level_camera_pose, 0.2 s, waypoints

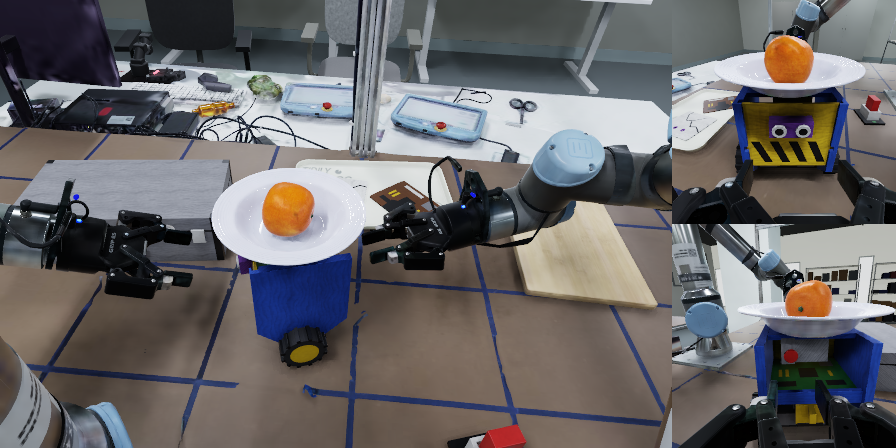R 76 469 491, -96 15 -24, -24 1 97, 40. L -196 465 453, 89 39 23, 25 0 -97, 82. Camera 642, 3 65 76, 100 -4 0
R519617373404515476476501597040 L451616363589539523525500403082

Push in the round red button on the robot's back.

R519617373404515476476501597081
